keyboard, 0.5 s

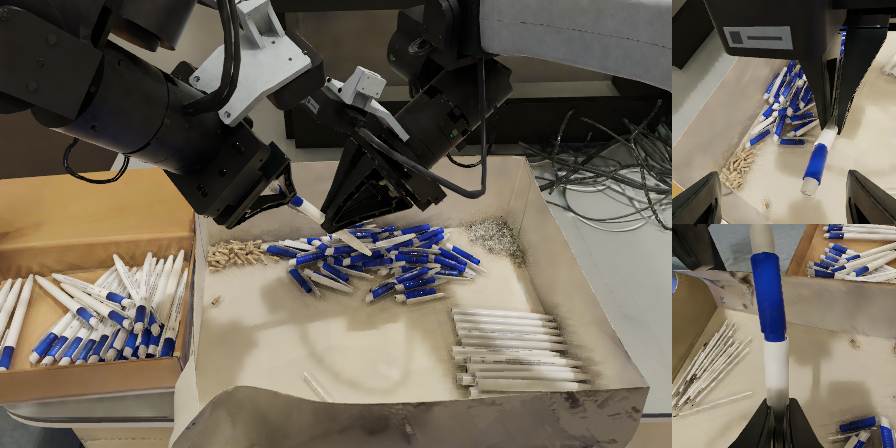R -14 350 397, -75 54 -38, -39 10 91, 8. L -73 280 382, 39 73 55, 61 24 -75, 63. Camera 492, -2 67 74, 100 3 0

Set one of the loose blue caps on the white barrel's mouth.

R> x8 L> a3 w2 k37 q32 l23
